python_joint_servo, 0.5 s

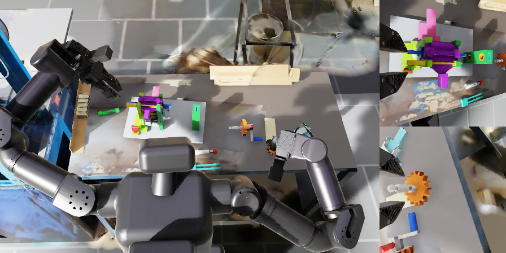R joints 46 -57 -63 -134 36 -57 79, 298 -434 94, 47 -16 -87, 34 94 0, 39. L joints -115 61 -91 -100 40 36 -85, 458 200 260, -5 -50 -86, -99 11 0, 31. Camera -323 -65 1276, 52 -1 -85, -2 -100 0
right.servo_j([0.799, -0.992, -1.092, -2.346, 0.623, -0.999, 1.384])
right.gripper.move(0.039)
left.servo_j([-2.012, 1.062, -1.597, -1.742, 0.698, 0.633, -1.483])
left.gripper.move(0.031)

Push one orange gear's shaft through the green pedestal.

right.servo_j([0.795, -0.996, -1.092, -2.343, 0.621, -0.998, 1.384])
left.servo_j([-2.017, 1.061, -1.607, -1.741, 0.703, 0.632, -1.481])
left.gripper.move(0.032)
